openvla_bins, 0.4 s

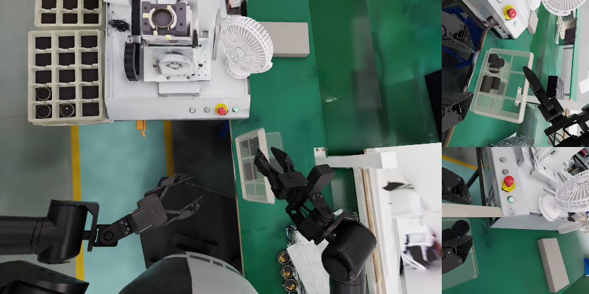R 138 10 742, -34 -68 65, 91 -7 40, 48. L -71 117 696, 78 -36 51, 44 90 -5, 61. Camera 884, 7 -9 -99

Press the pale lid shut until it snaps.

154 127 164 140 128 133 191 129 126 128 129 128 128 172
